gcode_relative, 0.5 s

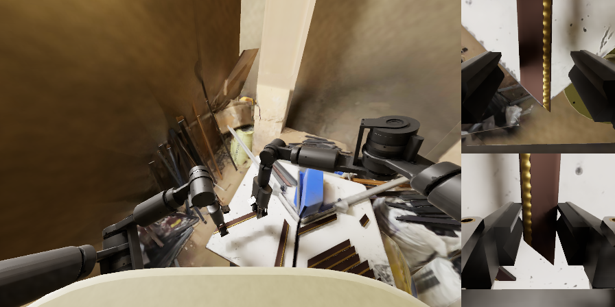R 520 -133 185, 0 0 -100, 92 39 0, 28. L 450 32 194, 6 -16 -98, -92 -39 0, 55. Base. Camera 113 -1 840, 80 -1 -60, -1 -100 1

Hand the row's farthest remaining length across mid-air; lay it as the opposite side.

T1 G91 G1 X-1.2 Y-0.2 Z3.7 A-0.1 B0.0 C0.0 S17.8
T2 G91 G1 X0.0 Y0.0 Z0.0 A0.0 B0.0 C0.0 S42.4
